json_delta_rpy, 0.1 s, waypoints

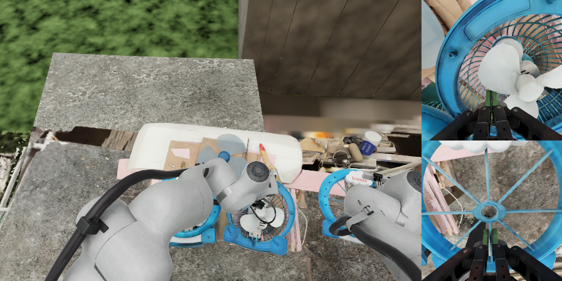R 347 -484 224, -1 0 -100, -18 -98 0, 5. L 403 -92 143, 4 -2 -100, -57 -82 -1, 0. Camera 76 32 1209, 49 3 -87, 6 -100 0

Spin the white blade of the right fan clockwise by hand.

{"right": {"position": {"x": -0.1, "y": 0.4, "z": 0.1}, "rotation": {"roll": 0.4, "pitch": -0.3, "yaw": 0.5}, "grip": 0.00}, "left": {"position": {"x": 25.0, "y": -29.8, "z": -8.2}, "rotation": {"roll": 0.8, "pitch": 2.1, "yaw": -0.2}}}
